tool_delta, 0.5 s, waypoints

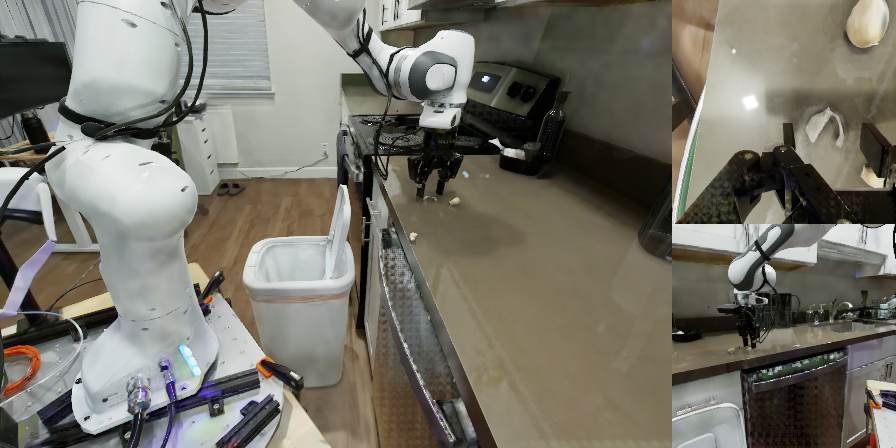R 237 328 753, -2 100 -2, 95 3 31, 52. Camera 350, 0 49 87, 100 0 0

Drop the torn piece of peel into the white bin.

R499502514497501500501
